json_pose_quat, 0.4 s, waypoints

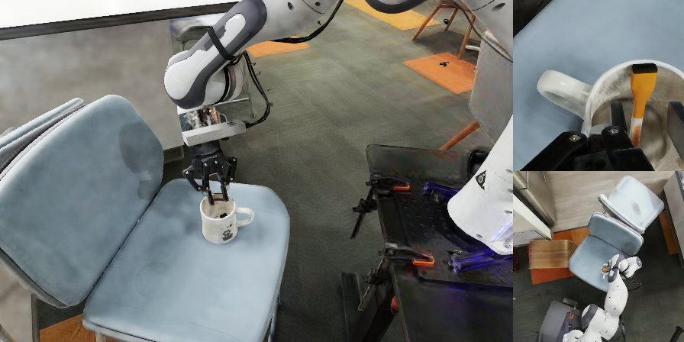R 584 -49 123, -30 51 -81, 86 50 -1, 34. Camera 467 521 750, 3 -74 -68, -100 -9 4
{"arm": {"position": [0.584, -0.049, 0.123], "rotation": [0.269, -0.475, -0.824, -0.152], "gripper": 0.034}}

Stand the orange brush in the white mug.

{"arm": {"position": [0.596, -0.070, 0.186], "rotation": [0.268, -0.475, -0.824, -0.152]}}
